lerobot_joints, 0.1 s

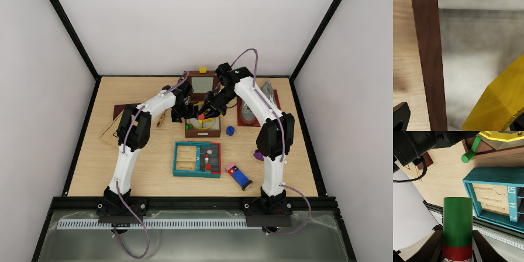R joints 24 117 114 -80 -42 44, 333 -35 219, -17 65 -74, -36 -75 -56, 25. L joints -28 134 109 -52 14 -32, 426 29 44, 9 -31 -95, 0 -95 31, 89. Camera -179 -1 961, 50 -1 -86, 0 -100 1
{"right_j1.pos": 23.6, "right_j2.pos": 117.2, "right_j3.pos": 114.5, "right_j4.pos": -80.0, "right_j5.pos": -41.7, "right_j6.pos": 44.3, "right_grip.pos": 27, "left_j1.pos": -27.8, "left_j2.pos": 134.4, "left_j3.pos": 109.5, "left_j4.pos": -51.6, "left_j5.pos": 13.8, "left_j6.pos": -31.6, "left_grip.pos": 96}

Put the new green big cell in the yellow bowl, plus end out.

{"right_j1.pos": 21.0, "right_j2.pos": 120.5, "right_j3.pos": 118.4, "right_j4.pos": -80.0, "right_j5.pos": -44.5, "right_j6.pos": 58.6, "right_grip.pos": 0, "left_j1.pos": -27.8, "left_j2.pos": 134.4, "left_j3.pos": 109.5, "left_j4.pos": -51.6, "left_j5.pos": 13.8, "left_j6.pos": -31.6, "left_grip.pos": 96}
